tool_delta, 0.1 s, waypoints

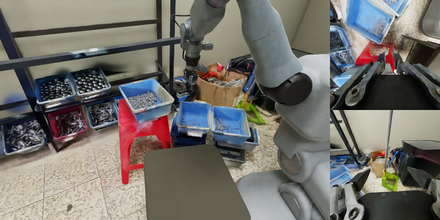R 821 461 971, -41 28 87, 91 0 42, 101. L 122 466 791, -1 100 -1, 37 0 -93, 18. Camera 984, 0 59 81, 100 0 0

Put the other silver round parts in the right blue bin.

L427496482501501493498
